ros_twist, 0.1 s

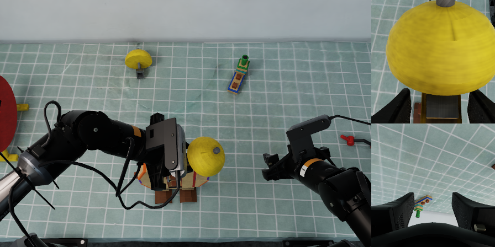R 225 -212 152, 54 20 -82, -35 94 0, 54. L 189 2 233, 3 -68 -73, -100 -5 1, 43. Camera -7 -3 852, 40 0 -92, 1 -100 0

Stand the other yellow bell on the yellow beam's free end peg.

right_twist: {linear: {x: 0.000, y: 0.000, z: 0.000}, angular: {x: 0.00, y: 0.00, z: 0.00}}
right_gripper: {position: 0.056}
left_twist: {linear: {x: 0.021, y: 0.055, z: 0.043}, angular: {x: -0.02, y: -0.03, z: 0.07}}
left_gripper: {position: 0.046}
